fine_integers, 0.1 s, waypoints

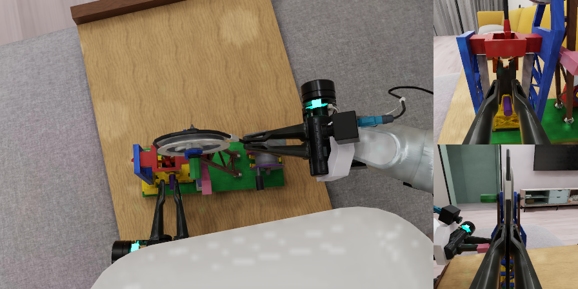R 270 -50 211, 12 98 16, 99 -12 0, 3. L 246 69 119, 99 -17 0, -17 -99 0, 13. Camera 163 17 781, 19 -4 -98, -20 -98 0
26964,-4957,21137,-11706,-10306,-13783,347,24623,6935,11851,21352,-1794,21295,1268

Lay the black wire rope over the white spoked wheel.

26995,-4965,20801,-11717,-10312,-13766,0,24632,6973,11890,21358,-1788,21302,1233
